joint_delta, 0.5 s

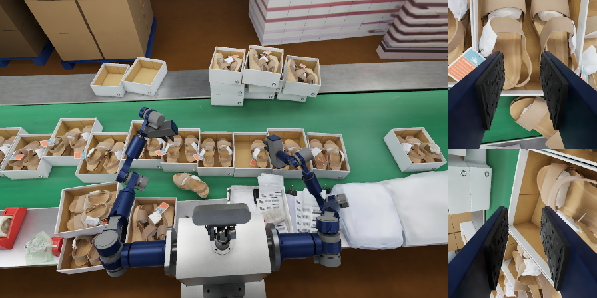R joints -55 60 72 -120 31 89 108, 571 -268 212, 76 17 -63, -60 -19 -78, 25. L joints -157 -90 123 -62 -36 104 -34, 618 259 235, 23 -16 -96, -1 -99 16, 28. Camera -175 10 1300, 56 -3 -83, -5 -100 1

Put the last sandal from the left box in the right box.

R500500500500500500500501 L621495542375644438261499
